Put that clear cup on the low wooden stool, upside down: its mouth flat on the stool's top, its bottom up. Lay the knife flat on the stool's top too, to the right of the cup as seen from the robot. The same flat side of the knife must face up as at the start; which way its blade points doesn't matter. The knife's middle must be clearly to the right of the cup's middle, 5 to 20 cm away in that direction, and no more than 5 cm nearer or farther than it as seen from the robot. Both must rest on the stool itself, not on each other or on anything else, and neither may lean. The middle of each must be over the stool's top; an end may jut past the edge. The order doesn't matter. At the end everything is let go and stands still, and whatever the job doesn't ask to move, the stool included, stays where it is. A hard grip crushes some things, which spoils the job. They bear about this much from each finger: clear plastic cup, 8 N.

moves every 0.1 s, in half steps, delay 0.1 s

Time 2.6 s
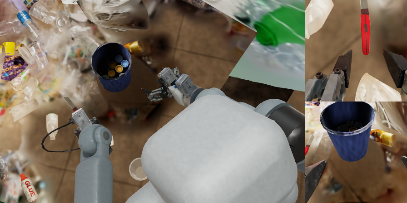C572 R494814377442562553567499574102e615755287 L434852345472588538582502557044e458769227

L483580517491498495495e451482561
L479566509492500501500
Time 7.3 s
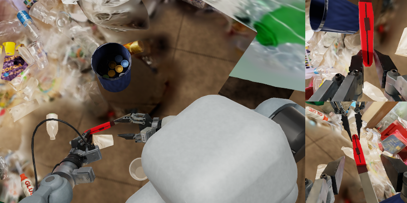C572 R466814327405531507484434573052e618751313 L445822329519563575523572434016e400712214

R454536511508488499494 L493500502
R458538522506492500500 L493500502
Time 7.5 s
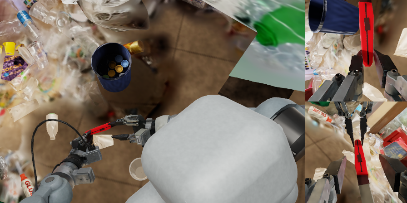C572 R460817327405531503480431569048e613754316 L445822328520563575523572434016e401713213

R470528520 L493500502
R484522513 L493498502
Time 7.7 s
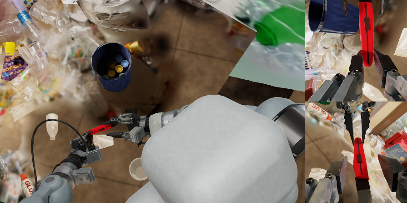C572 R456820329405530502479429567045e608757317 L445822328520563575523572434016e401713213

R496512505 L493498502
R500504503
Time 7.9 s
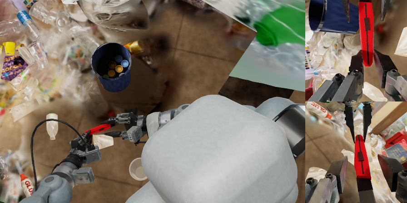C572 R455821330405531501478429567045e606758317 L445822328519563575523572434016e401713213

hold
hold
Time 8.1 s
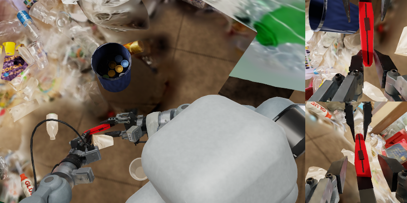C572 R455822330405531501478429567045e606758317 L444822329519563575523572434016e401713213

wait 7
R499504504500498500489
R498508509500498500489
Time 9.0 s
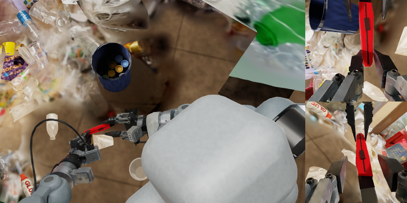C572 R455822330405530501478429567043e606758318 L444822329519563575523572434016e401713213

R498508509501500498493
R500506503501500498494
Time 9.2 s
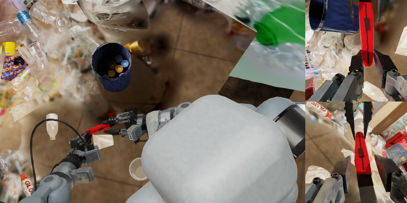C572 R455823331405530501478429567035e606758318 L444822329519563575523572434016e401713213

R497504500
R497504500500500500476
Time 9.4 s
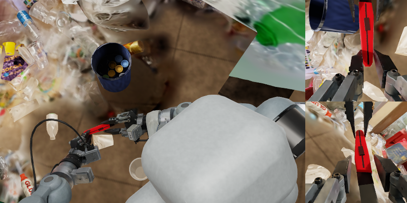C572 R455823331405531501478429567032e605758319 L444822329519563575523572434016e401713213

R498500499500500500478
R500500497500500500486
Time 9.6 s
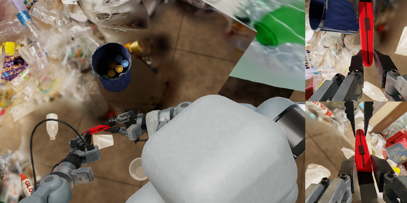C572 R454823331405531501478429567022e605759319 L444822329519563575523572434016e401713213

R498498499500500500489
R498498499500500500489
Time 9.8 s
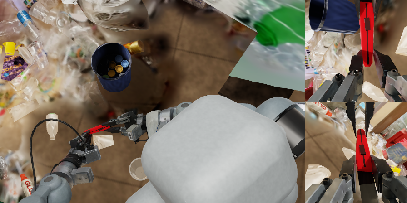C572 R454823331405531501477429567021e605759319 L444822329519563575523572434016e401713213

R498498499500500500489
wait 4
L501500498500500500529
L501498496500500500529
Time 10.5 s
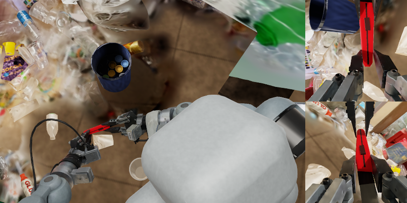C572 R454823331405531501477429567021e605759319 L444822329519563575523572434018e401713213

L498492490500500500523
L497488487500500500506
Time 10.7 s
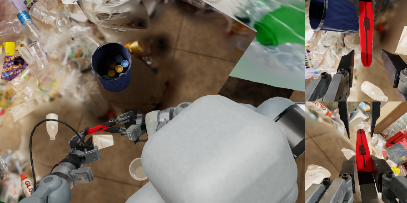C572 R454823331405531501478429567021e605759318 L444822328519563575523572434040e401712213

R512502510500508500490 L493474474
R520500520498514499490 L491462461
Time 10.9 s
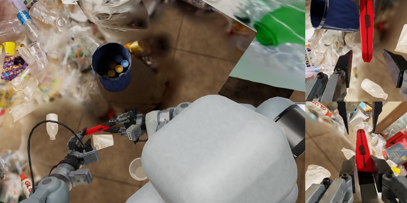C572 R454823331405531502478429567021e605759318 L443820327518563576523572435043e401711210

R543498539498530496490 L485456453497496495500
R560492559498544496490 L487452453495494488500
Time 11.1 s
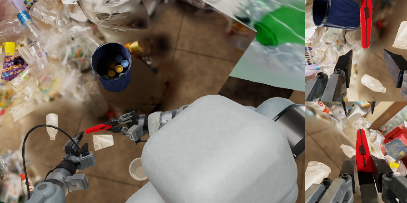C572 R457823334406532509482430569021e608758316 L441816322518563575524571434043e401707205

R582492561497550495490 L485454456491488477515
R594490568497554495490 L482458462489482470515
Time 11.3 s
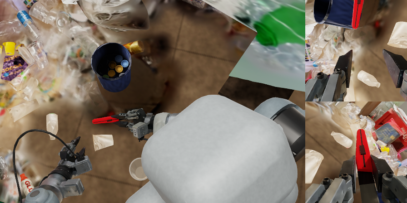C572 R464823340409534524493430571021e613756310 L439812316520564574531567433045e402702199

R607488572497554495490 L482464472489482470522
R614488572497554495490 L485470474490484471514
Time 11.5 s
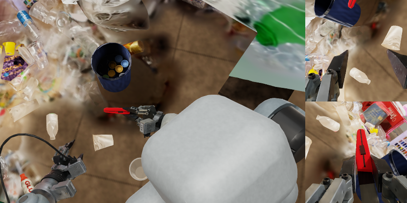C572 R474822348417536541506431572021e617753303 L437808312522566572543560432058e403699194

R623490572498554496490 L487478484493488481509
R626490567498552496490 L491486489496492489500
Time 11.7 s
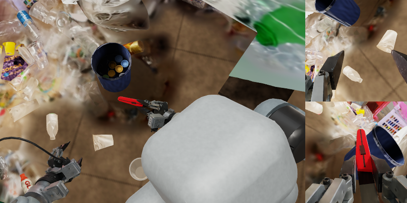C572 R486821356427538557519432570021e621751296 L435806310525566571553553433068e405696191

R632492561497550495490 L498490499
R633488559498548493490
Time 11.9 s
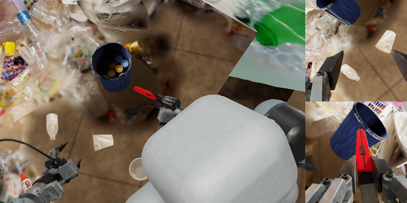C572 R499821363440540569531432567021e624748290 L435805309525566571556550434069e405696189

R635488554500548494490 L503498503
R638488550498548496490 L503498503
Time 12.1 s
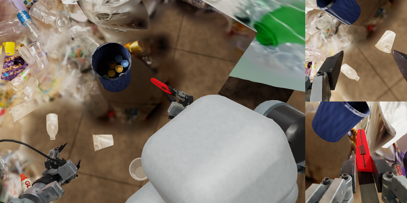C572 R512820369454542578540432561021e625745283 L434805309525566571556550434069e405695189

R631492543497544495490
R623488540500540494490
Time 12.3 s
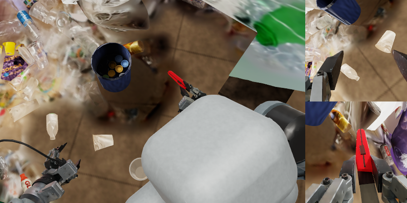C572 R526819374468544584549432554021e626743277 L434805309525566571556550434069e405695189

R586490528500528497490
R555492518500518497490
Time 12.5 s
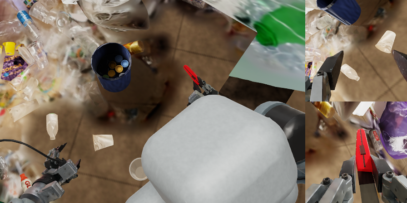C572 R537819378480545587555431548021e626742273 L435805309525566571556550434069e405695189

R525494511501508498490
R509498505
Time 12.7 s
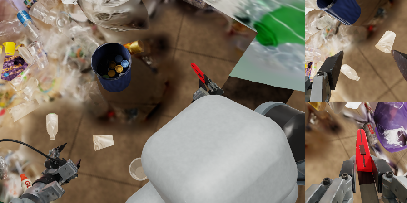C572 R541818379484545588557431545021e625741271 L435805309525566571556550434069e405695189

hold
R504500501
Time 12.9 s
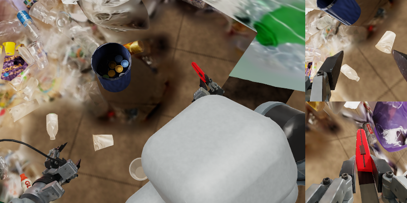C572 R542818380485545588557431545021e625741271 L435805309525566571556550434069e405695189

R503500503
R503500503
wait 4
R513502503499508507490
R525506505501514514490
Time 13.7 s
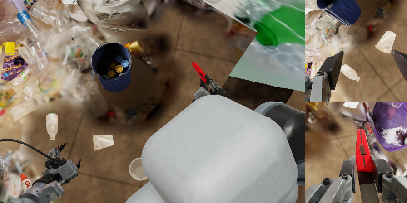C572 R542818380485544588558431544021e625741270 L435805309525566571556550434069e405695189

R545512506501526527490
R563520506499536536490
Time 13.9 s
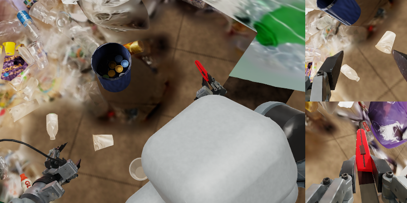C572 R545818381488543590566436539021e623742267 L435805309525566571556550434069e405695189

R569520508500538537490e481506476
R570520510502538538490e488506493
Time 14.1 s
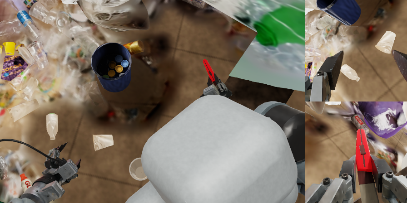C572 R552820382495542591579447529021e620743263 L435805309525566571556550434069e405695189

R566520511502538538490
R566518511502538538490
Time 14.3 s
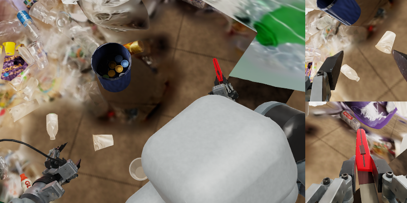C572 R559821383501541591590459517021e619743262 L435805309525566571556550434069e405695189

R569518511502538538490e496506505
R571518512502538538490e510502519
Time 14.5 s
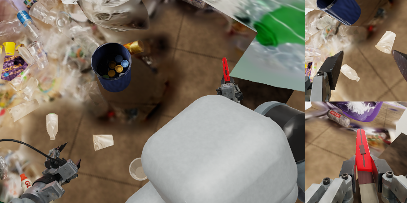C572 R567823385509541591596473503021e617745260 L435805309525566571556550434069e405695189

R572516514502528528490
R579516514502520523490
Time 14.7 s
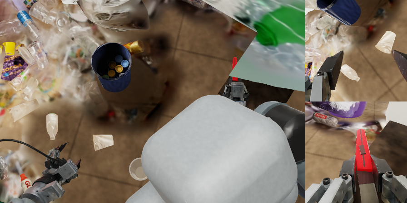C572 R574825386515543589599486490021e618745262 L435805309525566571556550434069e405695189

R591516513501516517490e531480519
R593514513500514513490e538476527
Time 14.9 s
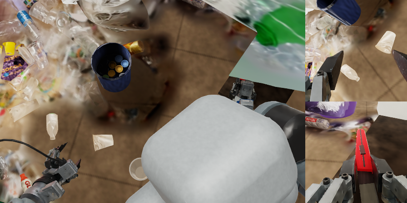C572 R583826388518544588598494483021e619744263 L435805309525566571556550434069e405695189

R575516513499508507490
R559516510500504503490
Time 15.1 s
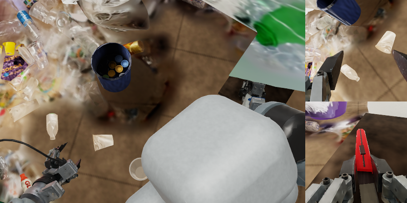C572 R592828389520545587598499478021e623741265 L435805309525566571556550434069e405695189

R540514505
R527510502
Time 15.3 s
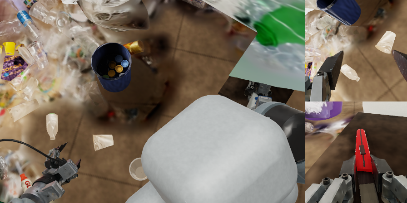C572 R597829390521545587597500477021e624741266 L435805309525566571556550434069e405695189

R510506501e511494515
R504500501e510496513
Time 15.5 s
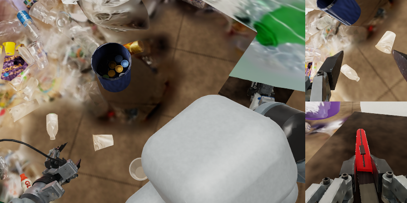C572 R600830391521545587597500477021e624740266 L435805309525566571556550434069e405695189

hold
R495502496
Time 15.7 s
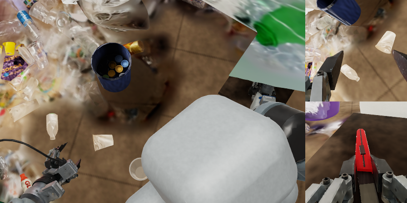C572 R600830391521544587597499477021e625740267 L435805309525566571556550434069e405695189

R495502496
R497502497
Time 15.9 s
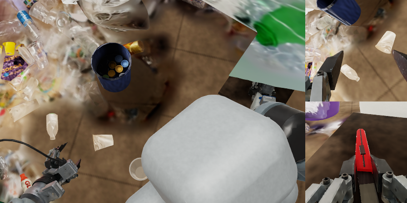C572 R600830391521545587597499477021e625740267 L435805309525566571556550434069e405695189

hold
hold
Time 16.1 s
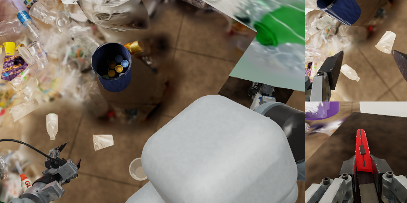C572 R600830391521545587597499477021e625740267 L435805309525566571556550434069e405695189

hold
R497506500
R498512499
R500516500
R502516501
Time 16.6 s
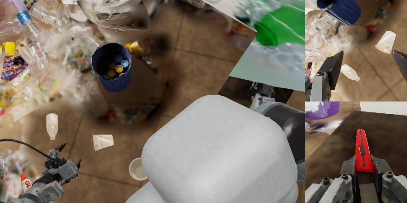C572 R600832390521545587597500477021e625740268 L435805309525566571556550434069e405695189

R502510501
R500510500
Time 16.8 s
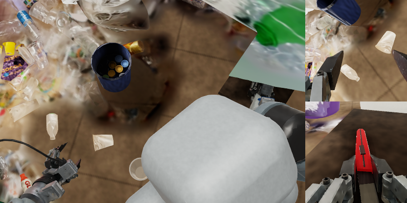C572 R600833391521545587597500477021e624741268 L435805309525566571556550434069e405695189

R500512500
R500514500
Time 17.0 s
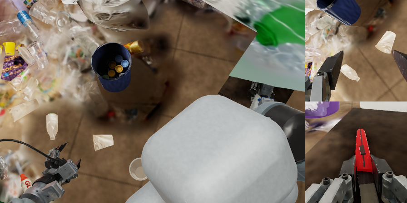C572 R600834391521544587597500477021e624741268 L435805309525566571556550434069e405695189

R500500500
R500500500500500500490
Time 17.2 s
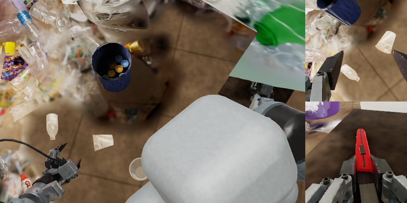C572 R600834391521544587597500477021e624742268 L435805309525566571556550434069e405695189

hold
hold
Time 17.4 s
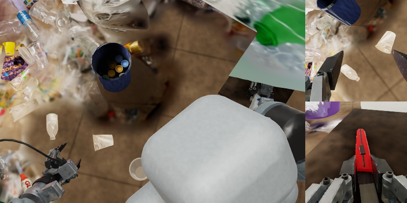C572 R600834391521544587597500477021e624742268 L435805309525566571556550434069e405695189

hold
hold
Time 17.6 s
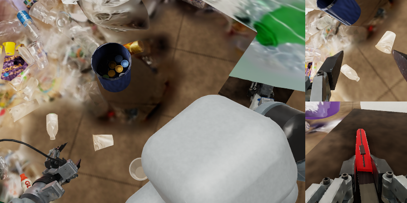C572 R600834391521544588597500477021e624742268 L435805309525566571556550434069e405695189

R500500500500500500514 L509508495497500497500
R500498500500500500514 L521516491497498495500
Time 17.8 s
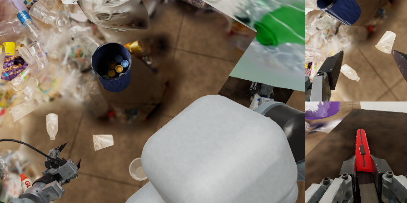C572 R600834391521544588597500477022e624742268 L435805309525566571556550434069e405696189

R498494493500500500511 L545536480495492488500
R499490486 L565556469491488479500
